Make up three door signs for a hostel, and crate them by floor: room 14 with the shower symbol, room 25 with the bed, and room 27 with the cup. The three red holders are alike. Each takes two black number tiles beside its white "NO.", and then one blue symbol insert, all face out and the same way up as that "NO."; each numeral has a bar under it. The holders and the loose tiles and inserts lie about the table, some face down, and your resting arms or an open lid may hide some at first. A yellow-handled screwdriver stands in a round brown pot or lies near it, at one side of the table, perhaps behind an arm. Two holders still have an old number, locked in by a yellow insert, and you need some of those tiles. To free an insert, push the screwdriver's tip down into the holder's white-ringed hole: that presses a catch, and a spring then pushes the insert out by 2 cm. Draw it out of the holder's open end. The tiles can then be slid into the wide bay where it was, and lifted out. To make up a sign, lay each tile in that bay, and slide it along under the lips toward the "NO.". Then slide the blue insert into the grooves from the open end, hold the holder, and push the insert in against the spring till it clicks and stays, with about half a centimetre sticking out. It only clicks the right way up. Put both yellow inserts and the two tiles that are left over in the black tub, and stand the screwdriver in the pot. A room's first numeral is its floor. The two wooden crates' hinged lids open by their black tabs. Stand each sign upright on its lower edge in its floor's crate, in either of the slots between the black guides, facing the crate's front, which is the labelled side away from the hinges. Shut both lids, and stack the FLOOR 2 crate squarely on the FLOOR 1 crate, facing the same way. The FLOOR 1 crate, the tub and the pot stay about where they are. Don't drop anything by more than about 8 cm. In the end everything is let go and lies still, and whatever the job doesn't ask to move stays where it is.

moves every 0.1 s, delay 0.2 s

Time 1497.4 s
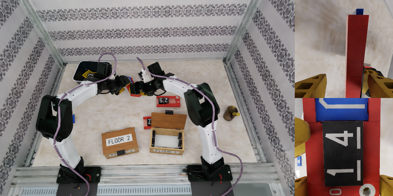C556 R477698387422562508560571538070 L467692396554570547567430527044

L501494504
L501494504
L500494503
L500497502
hold
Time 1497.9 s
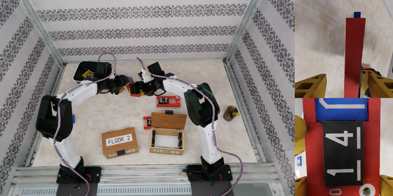C556 R477698387422562508560571538070 L467691396555569547567430526044

hold
hold
L500500500500500500464
L500500500500500500464
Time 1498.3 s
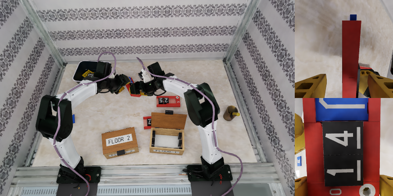C556 R477698387422562508560571538070 L467690397554569547567430525044

L500500500500500500481
L500501500500500501493
L499501500500500501493
L499501500500500501493
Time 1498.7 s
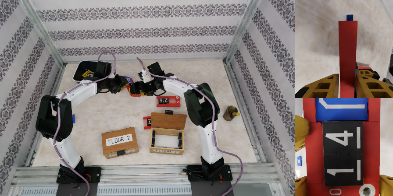C556 R477698387422562508560571538070 L467690397555569547567430525016

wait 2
R500499500500500500522
R500499500500500500522
R501500501500500499515
R501500501 L503497502
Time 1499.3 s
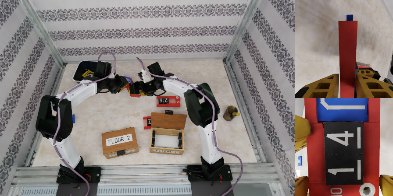C556 R477698387421561508559571538083 L467691396554570547568431525016

L503496503
L503496503
R511499498498500498500 L503496503
R520497494497499497500 L503496503
